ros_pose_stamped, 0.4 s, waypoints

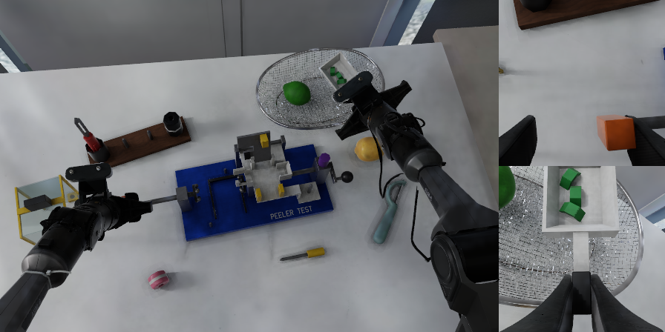R 561 -270 120, 74 -2 -68, 38 -81 45, 12. L 371 253 99, 47 2 -88, 5 -100 0, 66. Camera 84 9 893, 41 -3 -91, -7 -100 0
right_pose: {position: {x: 0.5615, y: -0.2698, z: 0.1205}, orientation: {x: 0.872, y: 0.279, z: 0.379, w: 0.135}}
right_gripper: {position: 0.0120}
left_pose: {position: {x: 0.3712, y: 0.2533, z: 0.0992}, orientation: {x: -0.970, y: -0.024, z: -0.241, w: 0.006}}
left_gripper: {position: 0.0656}

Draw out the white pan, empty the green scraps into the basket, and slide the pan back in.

right_pose: {position: {x: 0.5914, y: -0.2937, z: 0.1267}, orientation: {x: 0.674, y: 0.513, z: 0.431, w: 0.311}}
right_gripper: {position: 0.0000}
left_pose: {position: {x: 0.3712, y: 0.2535, z: 0.0992}, orientation: {x: -0.970, y: -0.024, z: -0.241, w: 0.006}}
left_gripper: {position: 0.0649}
